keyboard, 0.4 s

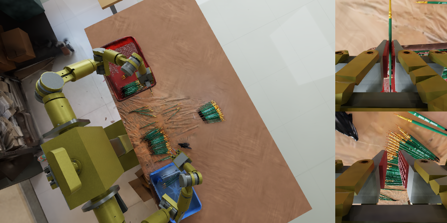R 37 1205 -185, -34 91 25, -73 -8 -68, 16. L -128 1171 271, 8 98 -19, -93 0 -37, 4. Camera 1287, 0 100 8, 100 0 0

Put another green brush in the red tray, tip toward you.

R> d2 w23 i4 q9 l4 z2 L> a13 w9 e8 x4
